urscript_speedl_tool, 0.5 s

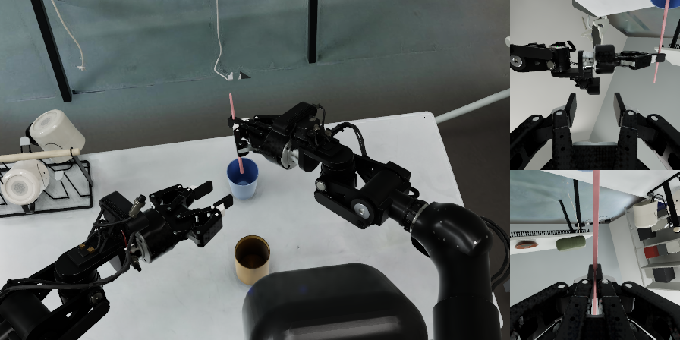R -42 1030 644, -71 35 61, -69 -23 -68, 5. L -63 918 431, 74 25 63, -68 33 66, 51. Camera 1231, 0 89 46, 100 0 0

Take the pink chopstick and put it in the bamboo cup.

speedl(in_tool([-0.030, 0.092, -0.120, -0.19, -0.05, 0.02]), a=5) # right
rq_move(255) # right
speedl(in_tool([0.000, 0.000, 0.000, 0.00, 0.00, 0.00]), a=5) # left
rq_move(106) # left
